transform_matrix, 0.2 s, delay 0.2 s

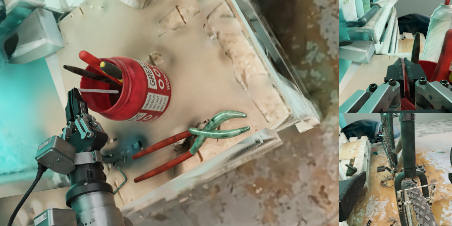R 423 -333 230, 92 26 -28, 26 -97 -3, 100. L 521 444 180, 86 44 -28, 48 -87 10, 4. Camera 457 -8 689, 5 47 -88, 1 -88 -47
right matrix: 0.281 0.259 0.924 0.423 0.050 -0.965 0.256 -0.333 0.958 -0.026 -0.284 0.230; gripper: 0.100
left matrix: 0.197 0.479 0.855 0.521 0.220 -0.872 0.437 0.444 0.955 0.102 -0.277 0.180; gripper: 0.004

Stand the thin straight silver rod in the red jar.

left matrix: 0.200 0.481 0.854 0.520 0.220 -0.871 0.439 0.444 0.955 0.100 -0.280 0.171; gripper: 0.000
